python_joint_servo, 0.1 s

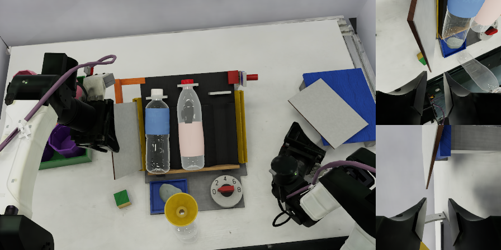R joints 29 107 16 66 63 107, 348 -266 66, 79 -58 -19, -21 3 -98, 37. L joints -7 101 96 -75 22 4, 313 207 186, 10 -39 -91, -24 -90 36, 30. Camera 5 46 888, 43 -3 -90, -10 -99 -2
right.servo_j([0.514, 1.867, 0.282, 1.148, 1.103, 1.872])
right.gripper.move(0.037)
left.servo_j([-0.120, 1.768, 1.672, -1.315, 0.389, 0.066])
left.gripper.move(0.030)

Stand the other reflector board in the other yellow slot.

right.servo_j([0.458, 1.921, 0.292, 1.284, 1.124, 1.894])
right.gripper.move(0.038)
left.servo_j([-0.121, 1.776, 1.674, -1.312, 0.392, 0.063])
